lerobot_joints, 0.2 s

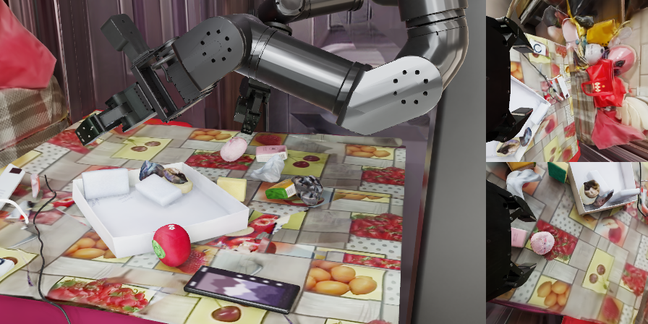R joints -3 -51 34 -111 -67 61 -25, 332 -244 77, 28 13 -95, 42 -91 0, 89. L joints 16 10 0 -124 5 53 -6, 462 227 197, 81 -13 -58, -16 -99 -1, 107. Camera -21 1116 510, 23 -91 -35, -97 -25 1
{"right_j1.pos": -2.8, "right_j2.pos": -50.6, "right_j3.pos": 34.2, "right_j4.pos": -110.7, "right_j5.pos": -66.5, "right_j6.pos": 60.7, "right_j7.pos": -24.9, "right_grip.pos": 83, "left_j1.pos": 15.8, "left_j2.pos": 9.6, "left_j3.pos": 0.0, "left_j4.pos": -123.8, "left_j5.pos": 5.4, "left_j6.pos": 53.4, "left_j7.pos": -5.9, "left_grip.pos": 100}

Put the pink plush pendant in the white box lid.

{"right_j1.pos": -2.7, "right_j2.pos": -50.5, "right_j3.pos": 34.4, "right_j4.pos": -110.6, "right_j5.pos": -66.4, "right_j6.pos": 60.5, "right_j7.pos": -24.8, "right_grip.pos": 83, "left_j1.pos": 15.8, "left_j2.pos": 9.6, "left_j3.pos": 0.0, "left_j4.pos": -123.8, "left_j5.pos": 5.4, "left_j6.pos": 53.4, "left_j7.pos": -5.9, "left_grip.pos": 100}
